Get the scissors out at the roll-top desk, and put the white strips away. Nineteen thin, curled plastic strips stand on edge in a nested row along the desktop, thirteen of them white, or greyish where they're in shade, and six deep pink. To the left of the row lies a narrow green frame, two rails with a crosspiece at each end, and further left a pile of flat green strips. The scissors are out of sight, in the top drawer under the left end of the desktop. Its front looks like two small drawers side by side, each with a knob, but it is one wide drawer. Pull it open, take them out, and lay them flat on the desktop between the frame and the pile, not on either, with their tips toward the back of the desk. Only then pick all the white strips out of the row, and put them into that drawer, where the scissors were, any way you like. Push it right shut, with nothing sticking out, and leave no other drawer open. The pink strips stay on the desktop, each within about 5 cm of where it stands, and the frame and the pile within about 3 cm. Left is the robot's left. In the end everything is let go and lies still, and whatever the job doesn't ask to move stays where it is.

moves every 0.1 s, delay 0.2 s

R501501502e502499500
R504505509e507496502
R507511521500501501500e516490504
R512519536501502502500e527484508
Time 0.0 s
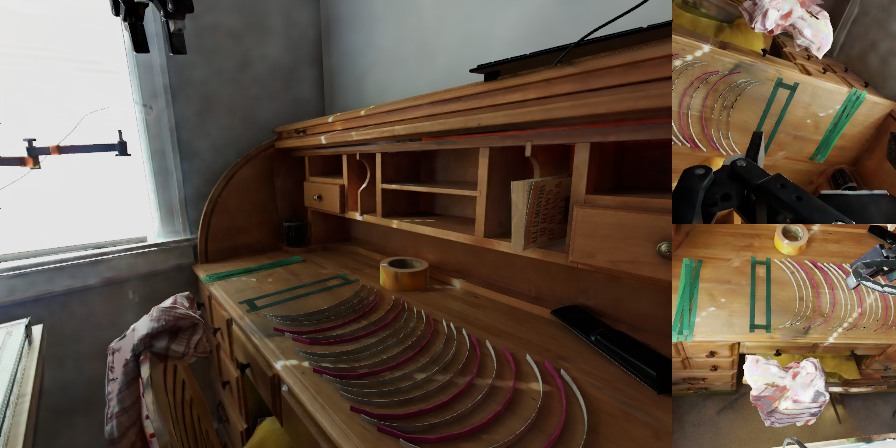C512 R442468370495596528419480556089e343416292

R515528551501504503500e539477513
R516538564501505505500e550472520
R515548574500506506500e558469529
R512557582499507506500e564468539
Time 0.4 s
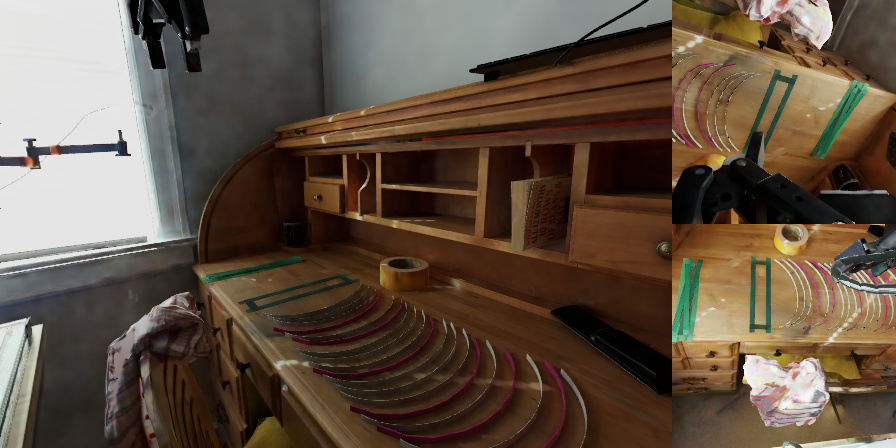C512 R444473379495596529421479557089e348414294

R507567587498508506500e567470549
R500576589497509505500e568473560
R492585588497511504500e565478570
R484592583496512503500e560485580
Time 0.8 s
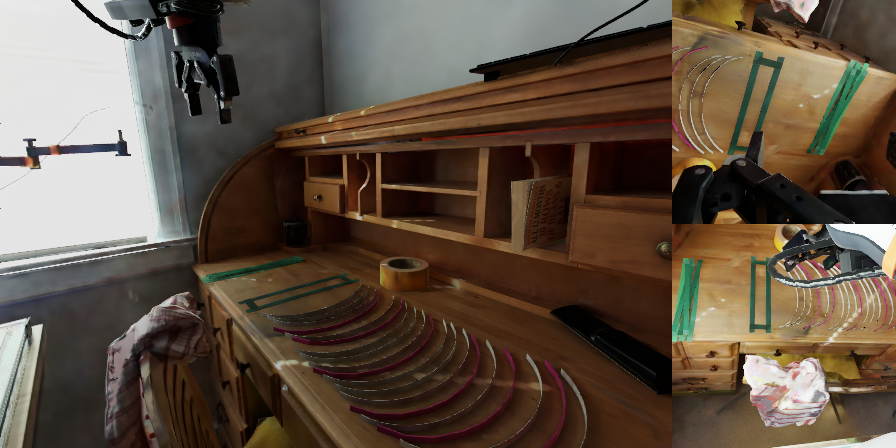C512 R445492406493596528426476562089e366405306

R477598576495512501500e552492589
R471603567494512499500e542500597
R467605557494513497500e531509603
R465606546494513494500e519517605
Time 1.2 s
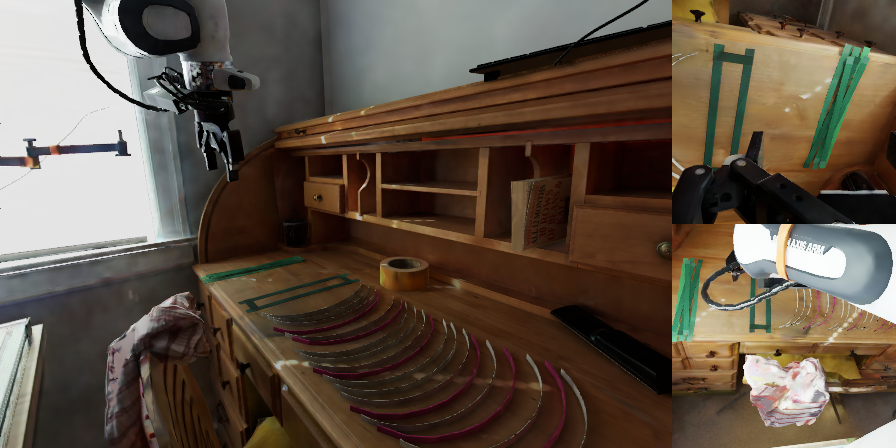C512 R438516426494596526432477570089e380401324

R463604535495512492500e507525604
R462599524496510490500e495533601
R465592514497509487500e481539595
R472583505499508485500e471543587
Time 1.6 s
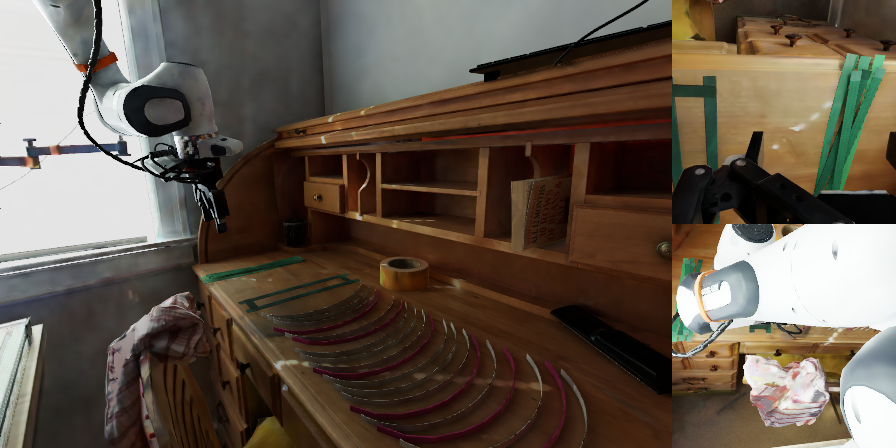C512 R425546439501598521439484578089e385405352

R478574497500506484500e465547578
R483564492502505484500e460548567
R488553490502503484500e458548557
R491544489503502485500e459546546
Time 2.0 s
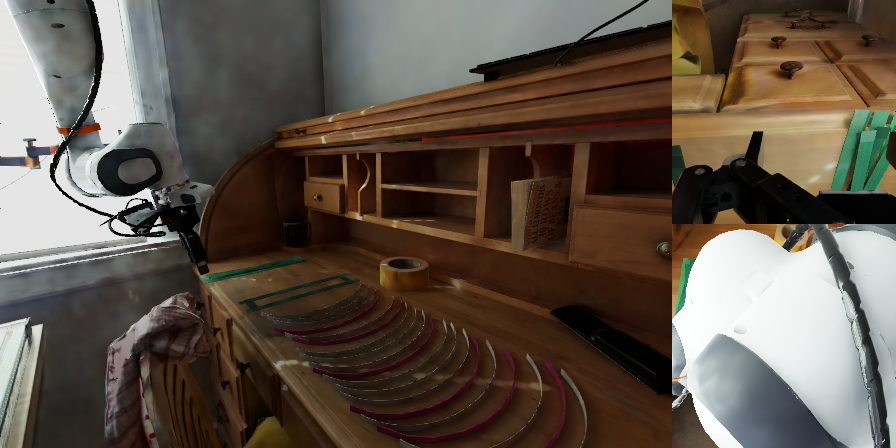C512 R414570440515597519443493582089e378416376

R494534490504501486500e461542536
R497525491504500488500e465536528
R501517493504500490500e472529520
R504510495503500493500e480520513
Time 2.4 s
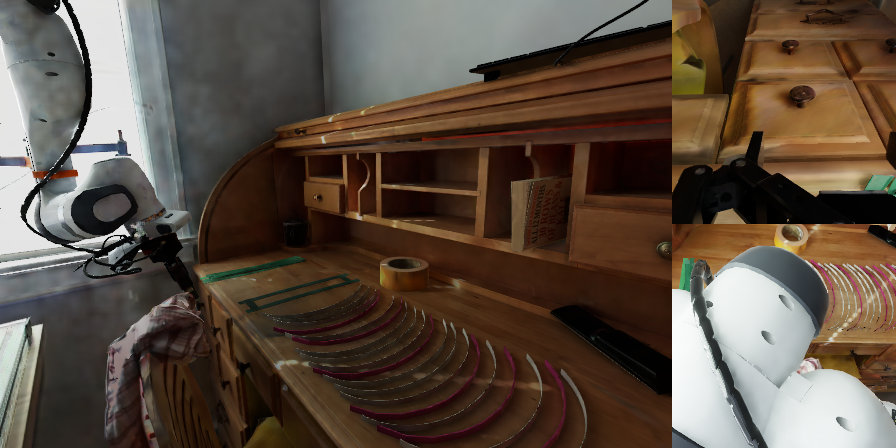C512 R408583437528594521443498582089e367428389

R506504498502500495500e488512507
R506500500502500497500
R505497501
R505497502
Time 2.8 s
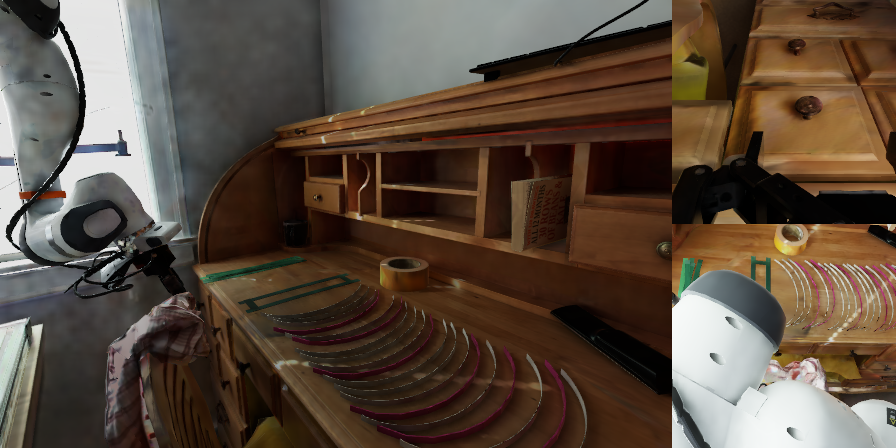C512 R408588435533591523443500582089e361434393

R504497501
R504498500
R504498500
R502499499
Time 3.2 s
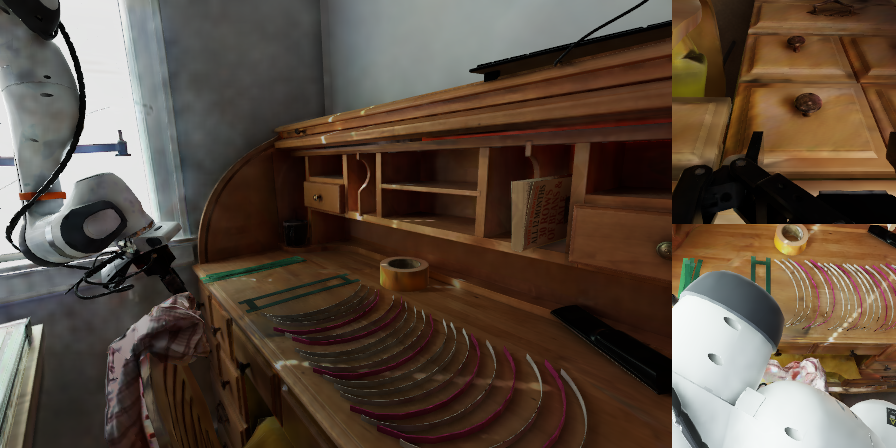C512 R408587435534591524442500582089e361434394

hold
hold
hold
hold
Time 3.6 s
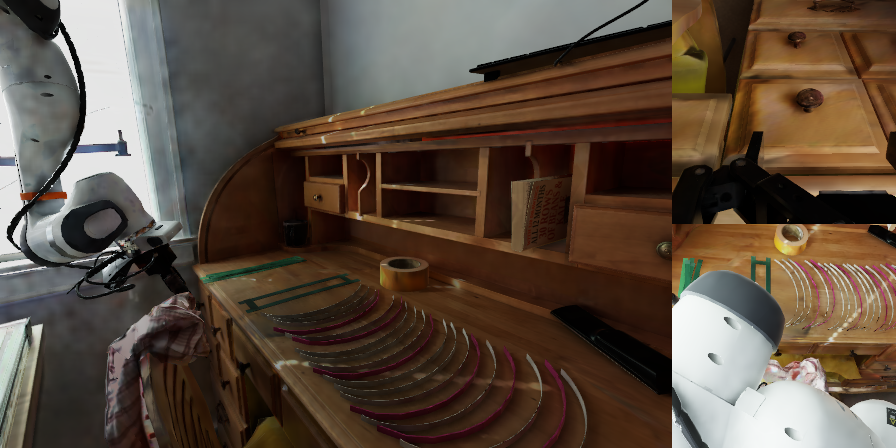C512 R409587435534591524443500582089e361434394

hold
hold
R503508503500500500466
R506517505500501500466
R509526508500500500469
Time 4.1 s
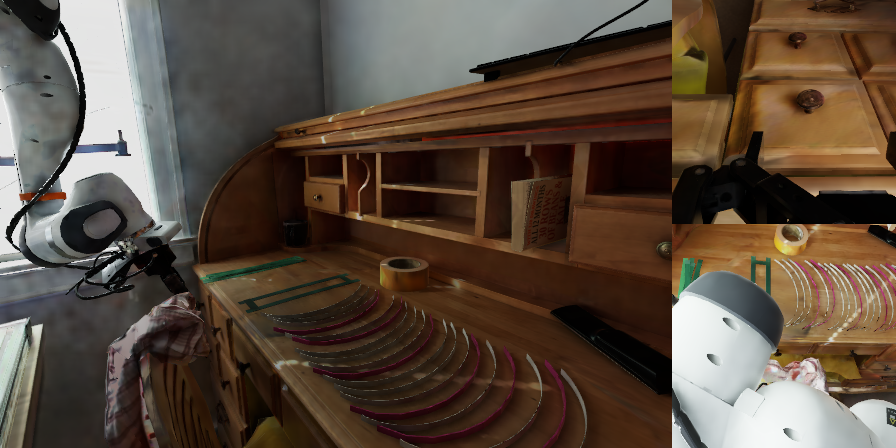C512 R409587435534591524443500582088e361435394

R511532511500500500479
R512536514500500501488
R512538515
R511538517
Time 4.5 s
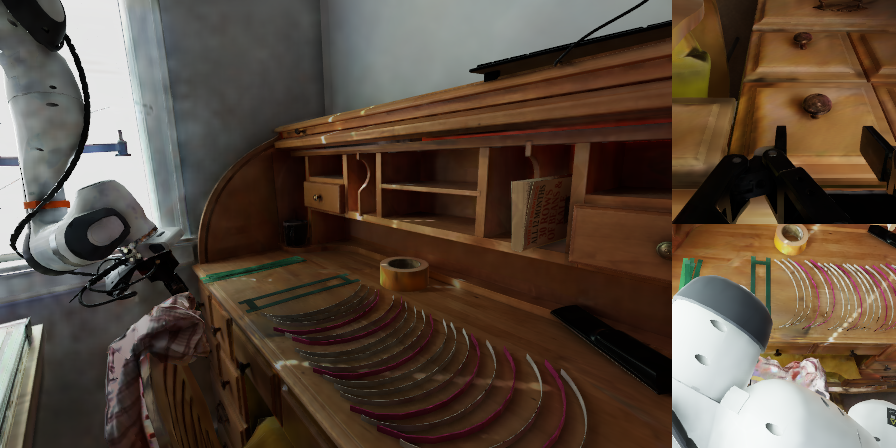C512 R411591435536590524443501582057e361439397

R511538517
R507529515
R506527514
R504524513e510523510
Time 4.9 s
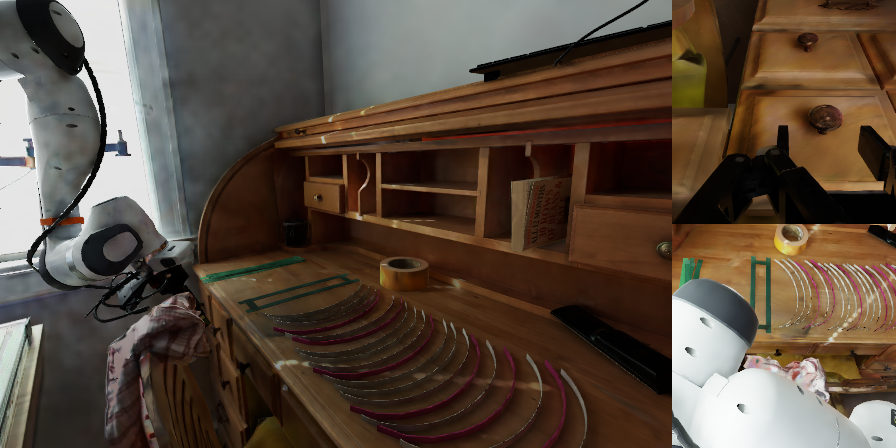C512 R415600437537590523444502583056e364448402

R503523513e509521509
R503519511
R505517510
R506515510
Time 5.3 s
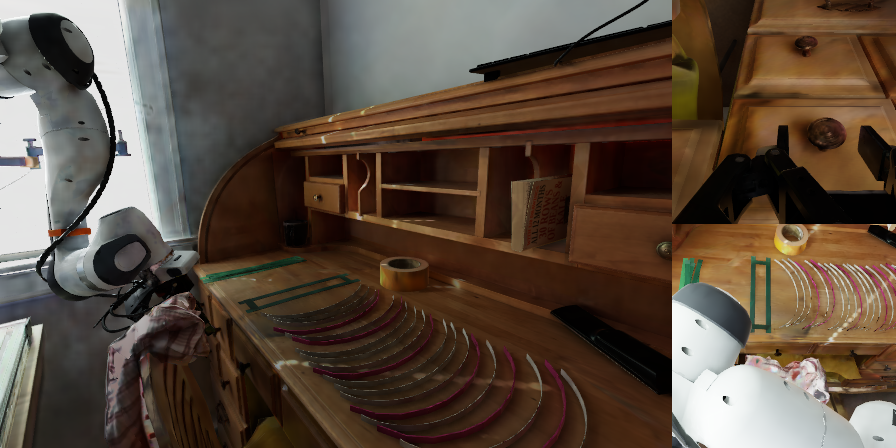C512 R415606439536590523444501583056e365454404

R506514510
R506512509
R505511509
R505510508
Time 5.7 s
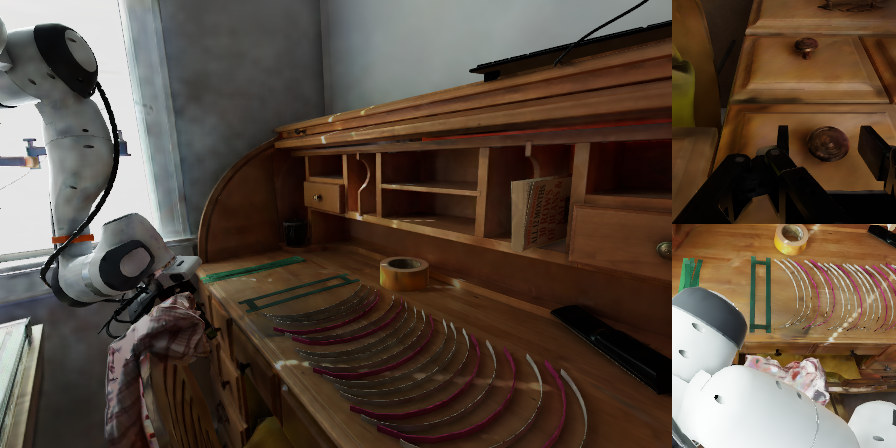C512 R416609440536590523444501583056e365457406

R503508508
R502506507
R501504506
R501503506
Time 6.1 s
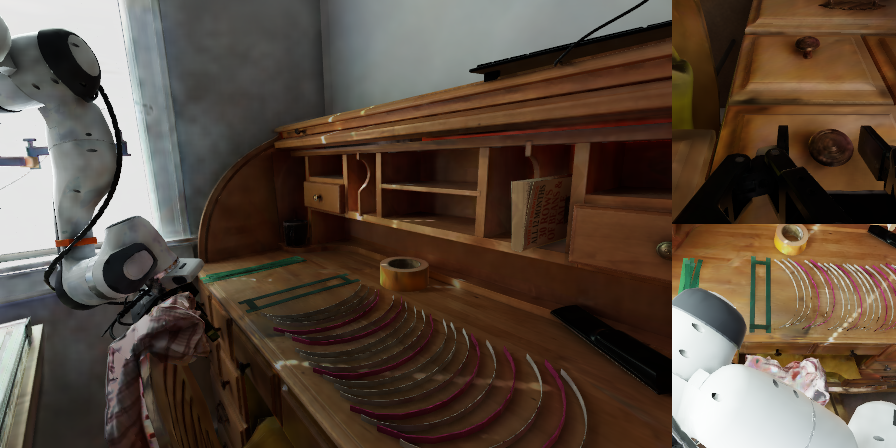C512 R417611440536590523444501583056e365459406

R501503506501499502460
R501503506501499502460
R501504505500499502460e505502501
R502504504500500502460e505502501
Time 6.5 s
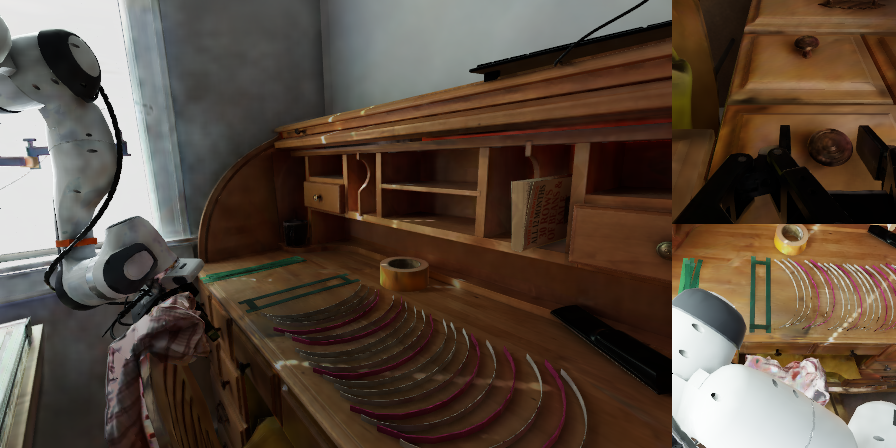C512 R417611440536590524443501582048e366459406

R503503502500500501466
R503503501500500500468
R503503501500500500468
R503503501500500500467
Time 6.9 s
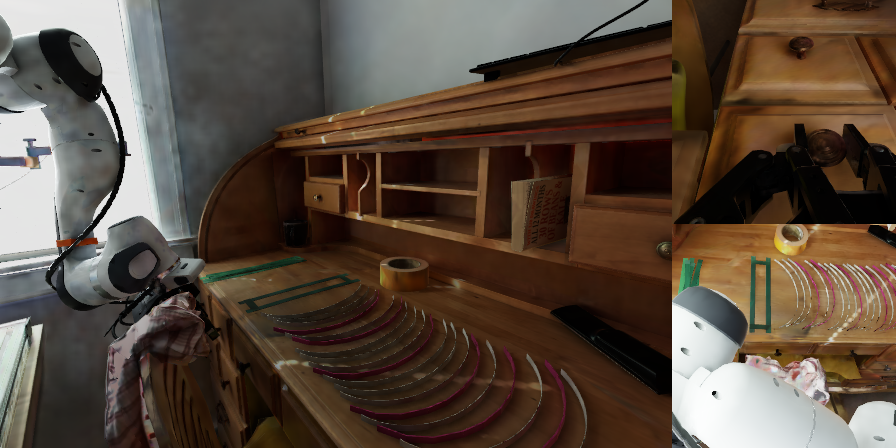C512 R417611441535591525443500582033e366459406

R503503501
R503503501
R503503501
R503503501
R503503501
R503503501
R503503501
R503503501
R503503501
R503503501
R503503501
R503503501
R491503493498500503490
R478503484496500505490
R467503476494500508490
R454503468492500510490
R443503460490500513490
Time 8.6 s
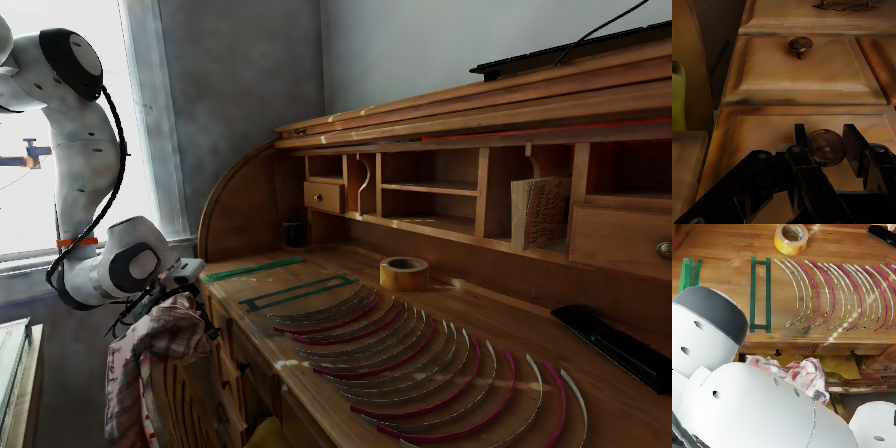C512 R416611441534591525443499582033e367458406

R438503457489500514490
R435503455488500514490
R434503454488500514490
R437503456488500514490
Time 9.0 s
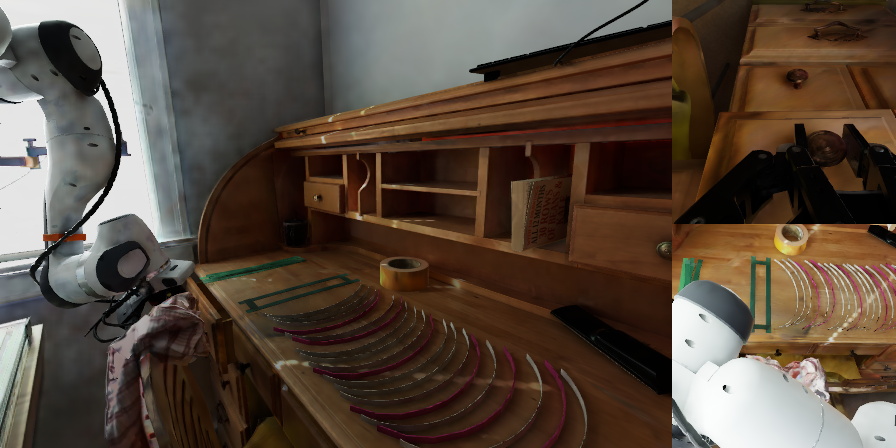C512 R408611435528594522443498582033e367455405

R440503458488500513490
R443503460488499513490
R451503465489499511490
R457503469490499510490
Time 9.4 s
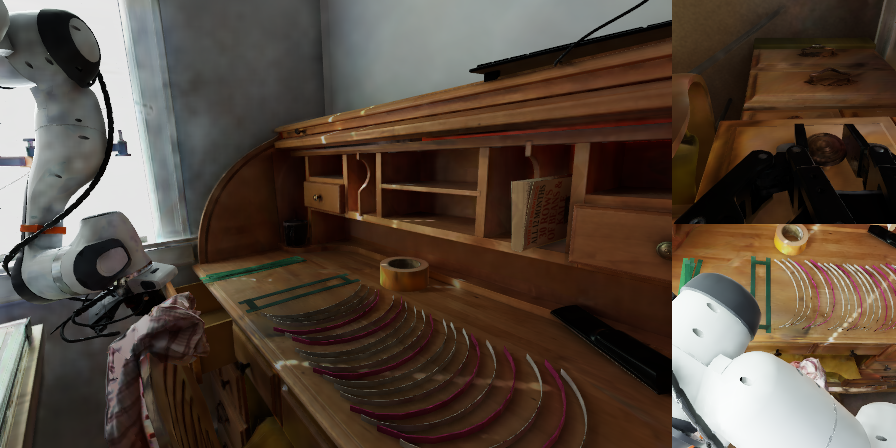C512 R396611427519597516444498583033e369450404

R466503475492499507490
R472503480493499506490
R477503483493499504518
R479503484494499504518
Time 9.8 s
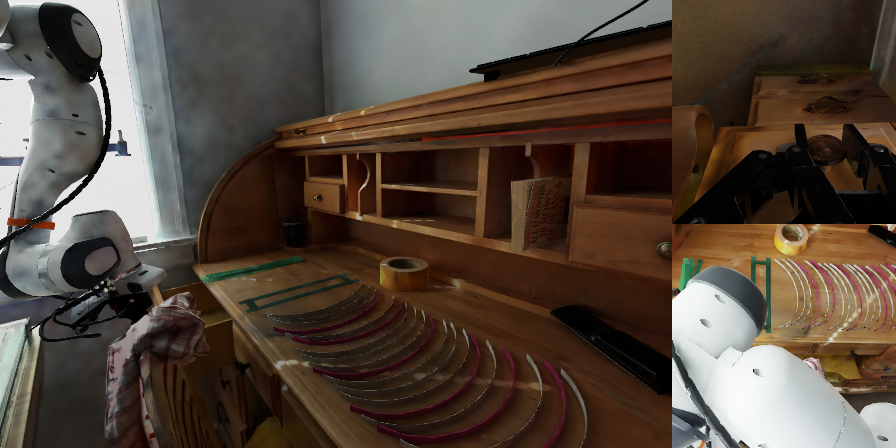C512 R389611422514598512444497583033e370448403

R480503485494499504518
R484501487495499503511
R493476492496500502500
R500451496497500502500
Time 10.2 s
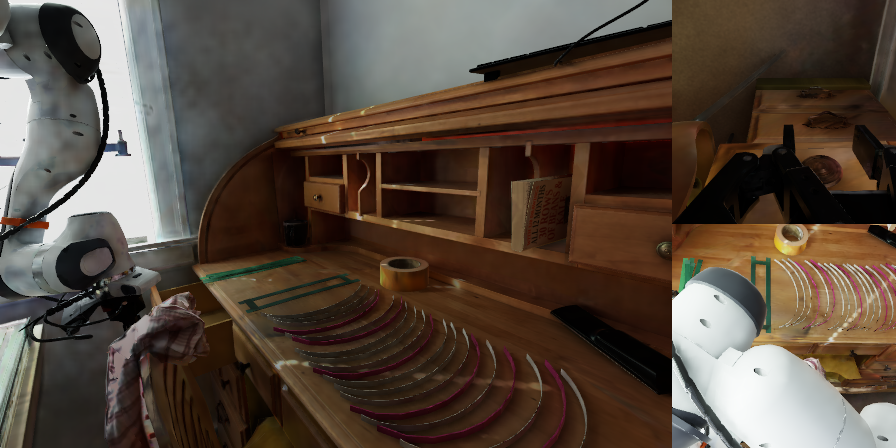C512 R384612419511599509443499582050e370447402

R503428498498500503500
R504412499498500503500
R505427496
R517433501498499502500
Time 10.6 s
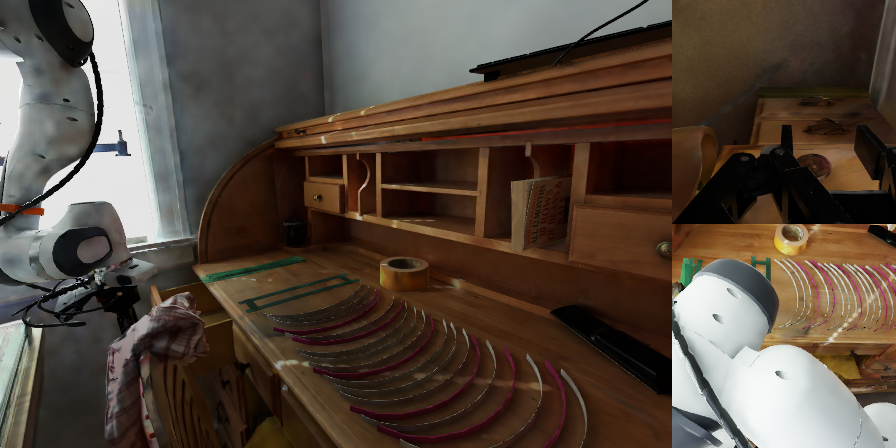C512 R382602419508600506444500583051e371437396

R527440507498498503500
R538457515498498502500
R545470521498499502500
R548482524498499502500
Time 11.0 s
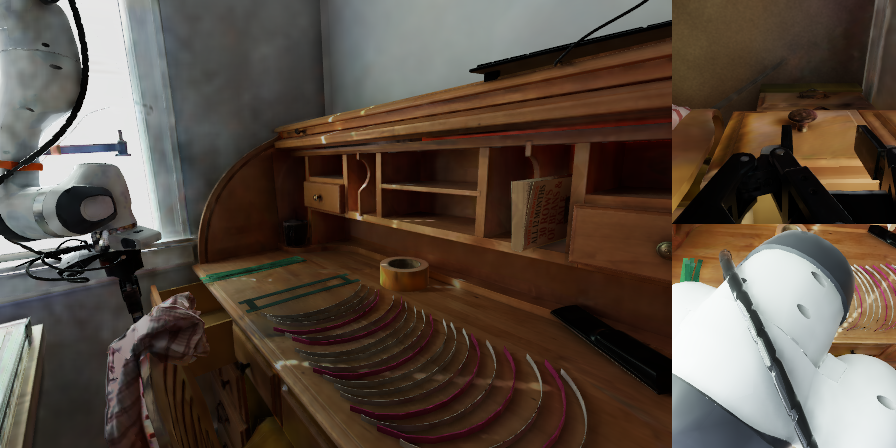C512 R385587421506600504444500583051e374422384

R535491519
R530506520
R525518520499498502500
R523527521498498503500
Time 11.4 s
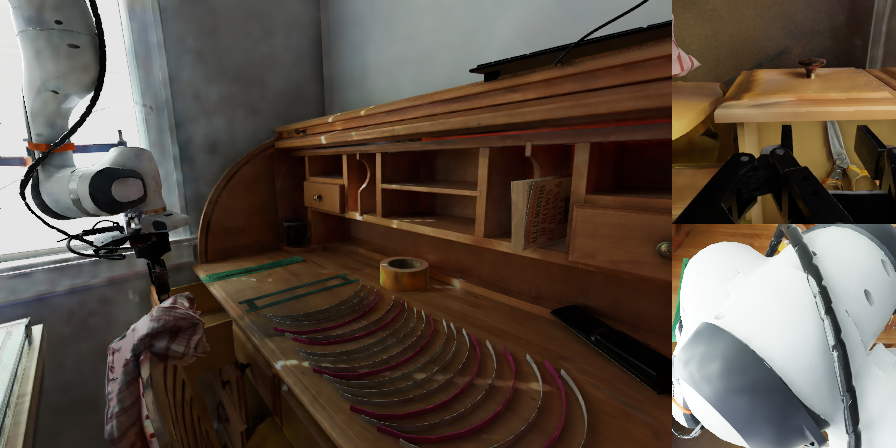C512 R399582427504600502445500583051e382419380

R518540517498498503500
R513549513498498502500
R507556509498498502500
R503544508
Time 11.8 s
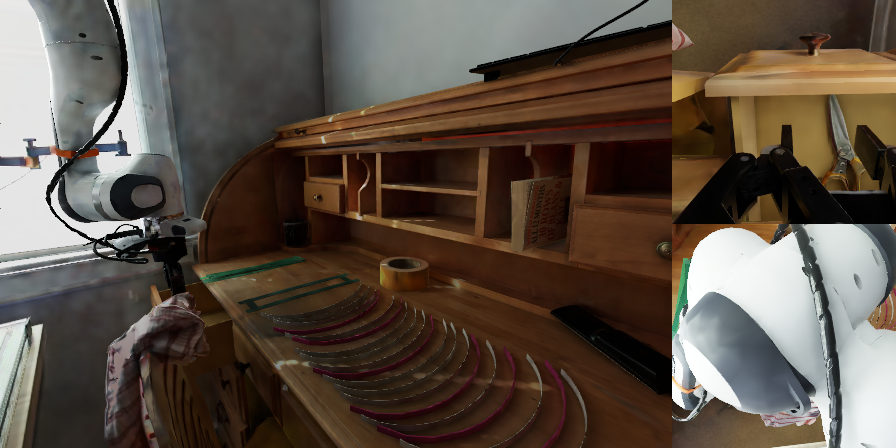C512 R403587430502600501444500583051e387423384

R491529501500498503500
R479515492499499504500
R470505485499499505500
R478500488500499504500
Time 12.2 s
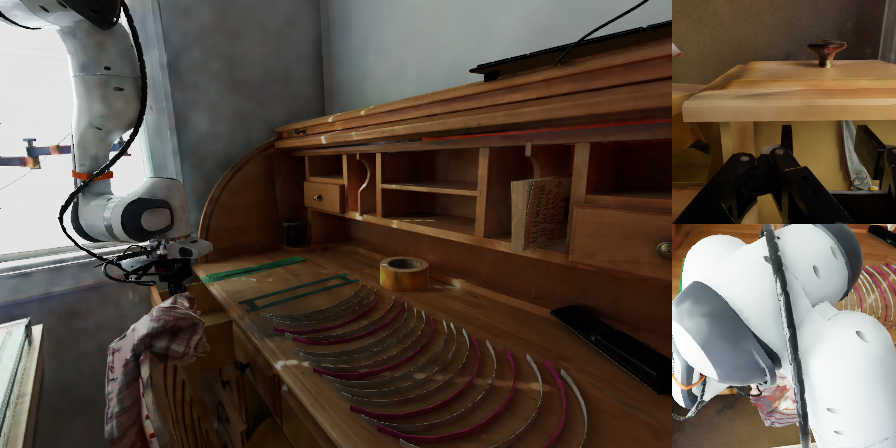C512 R401600429498600497444502583051e392432391

R474498481499500504500
R467497475498500505500
R459496468496500506500
R466495472497500505500
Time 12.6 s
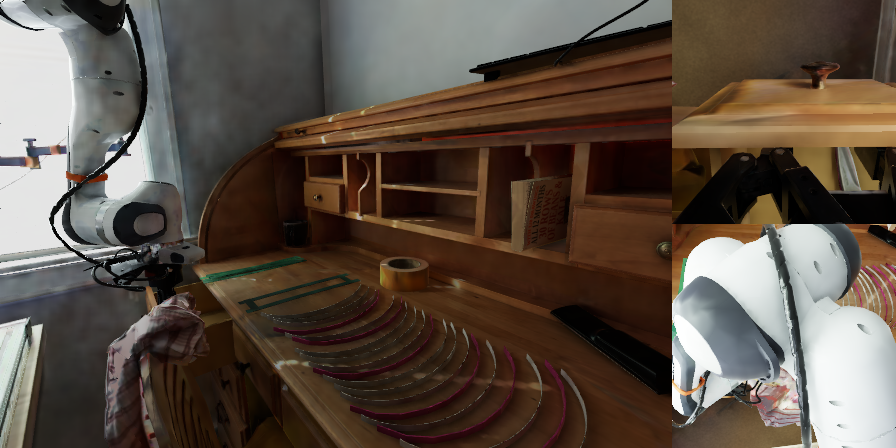C512 R396600426494600496443500582051e393433391

R464494470497500505500
R463494469496501505500
R459493466496501506500
R456493463496501506500
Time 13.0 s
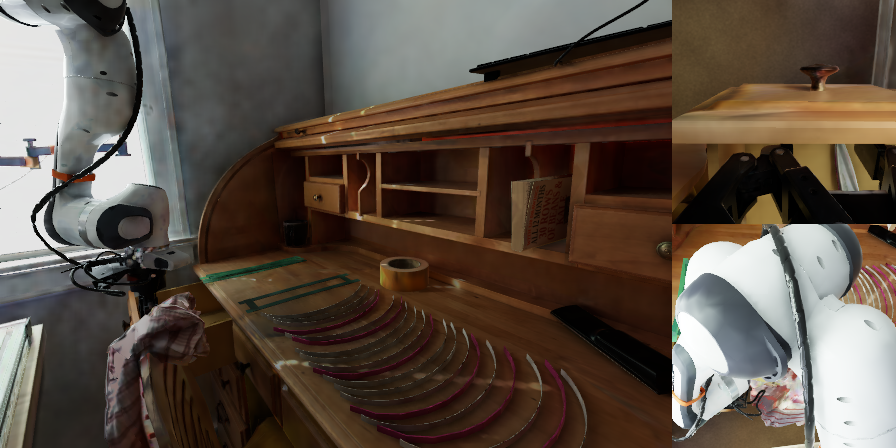C512 R386601420489599492442500582051e393432391

R454492461495501507500
R463492467496501505500
R472493473497501504500
R480494479498501502500
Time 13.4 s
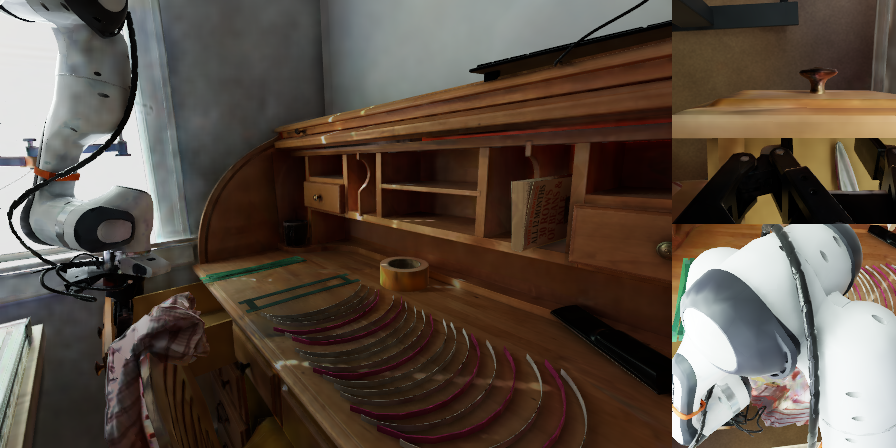C512 R374601412482598488442500582051e394432390

R484494482499501502500
R497489498501501498500
R509485512503501495500
R519480526505502492500
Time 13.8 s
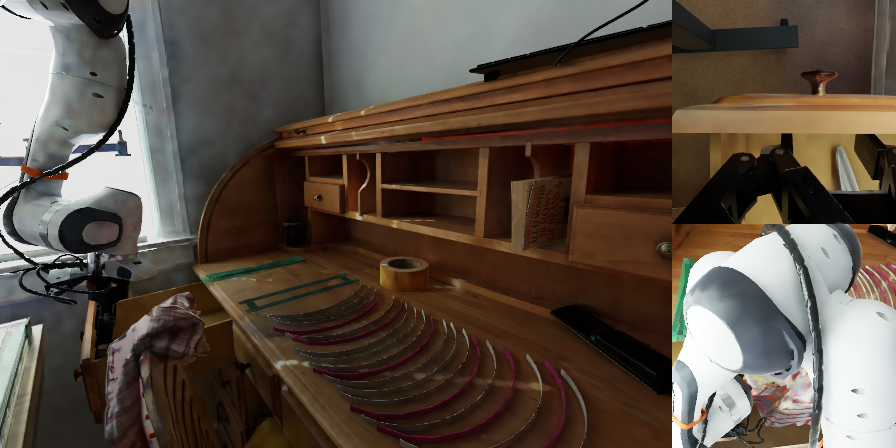C512 R368600407479597485442500582051e394431390

R518481524505502492500
R522480529505501491500
R523480532505501490500
R526480535505501490500
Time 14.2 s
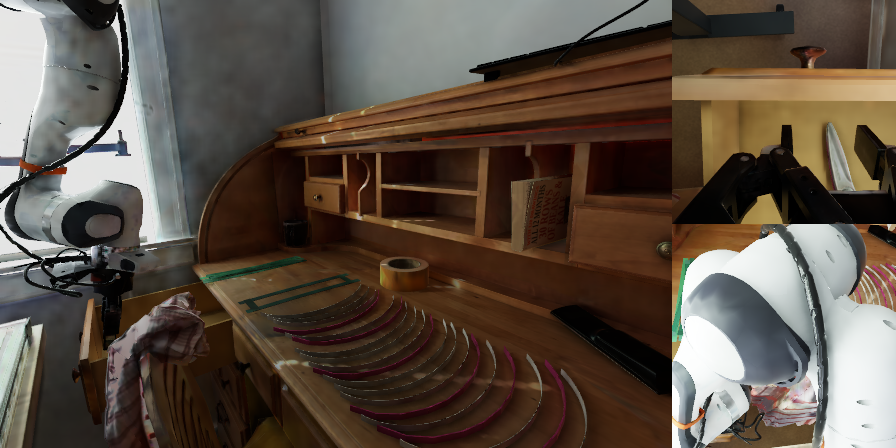C512 R371597413483598489442499582051e391429388

R520482530504501492500
R517483526503501493500
R516485523503502494500
R515486520503502494500
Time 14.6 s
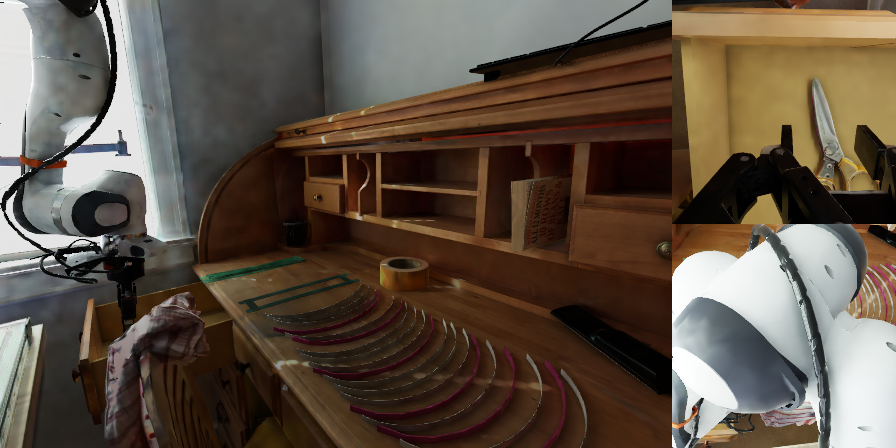C512 R377593421491599495442499581051e386426387

R513487518502501495500
R511488516502501496500
R509489514501501496500
R509490512501501497500
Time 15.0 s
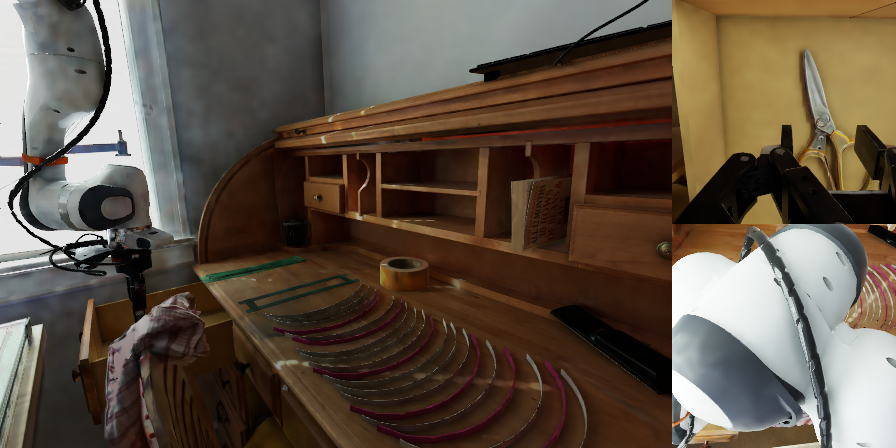C512 R381591427495600498443499582051e382424386

R508491511501501497500
R507491511501501497500
R508491511501500497500
R506491509
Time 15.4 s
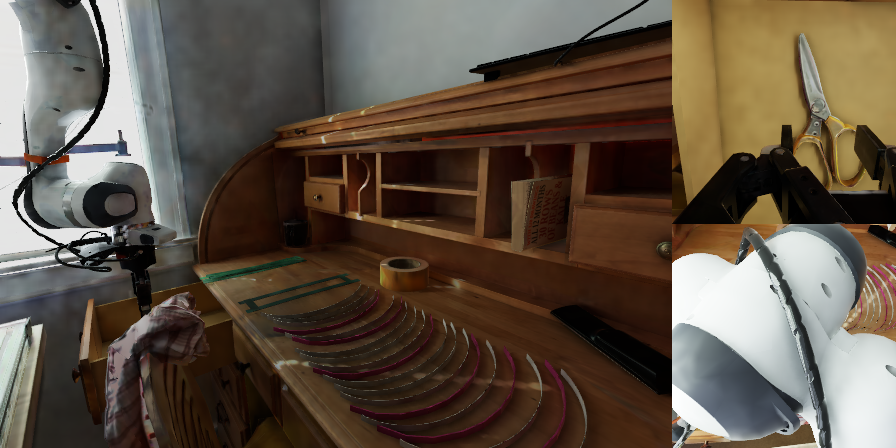C512 R383589430498600499443499582051e381424386

R504492506
R503493504
R502493503
R502493503
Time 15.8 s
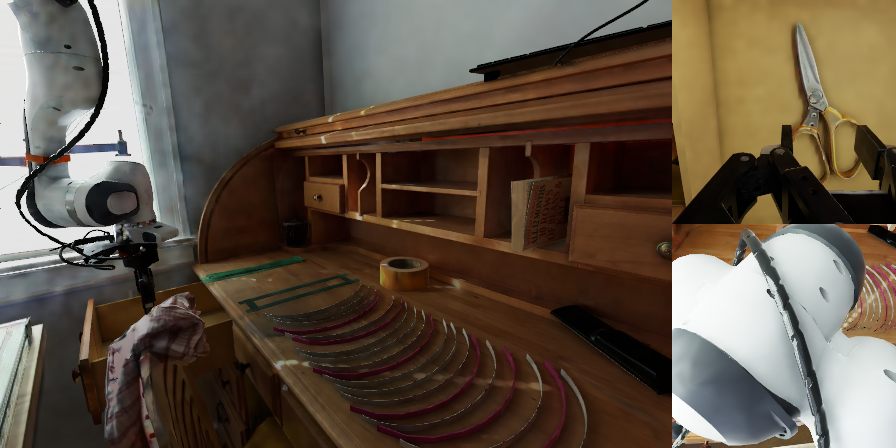C512 R384589431499600500443499582051e380424385

R502493503
R501494503
R501496502
R500498501
